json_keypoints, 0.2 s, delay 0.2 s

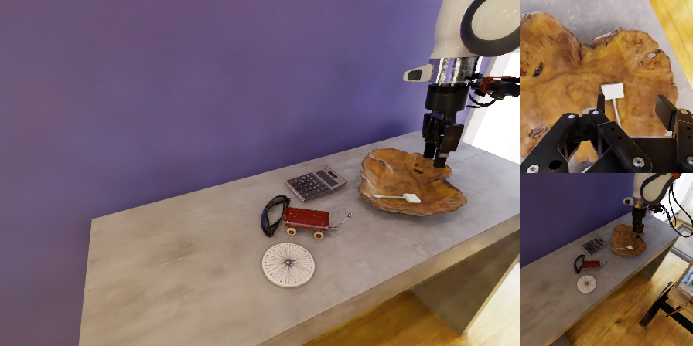R 423 145 128, -17 9 -98, -74 65 18, 59. Camera 146 759 453, 74 -41 -54, -50 -86 -3
{"arm": {"points": [443.2, 134.2, 246.0, 452.1, 119.2, 121.0, 393.6, 170.0, 135.5]}}

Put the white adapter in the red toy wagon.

{"arm": {"points": [460.6, 144.2, 221.7, 470.2, 134.3, 97.0, 412.4, 177.2, 110.6]}}
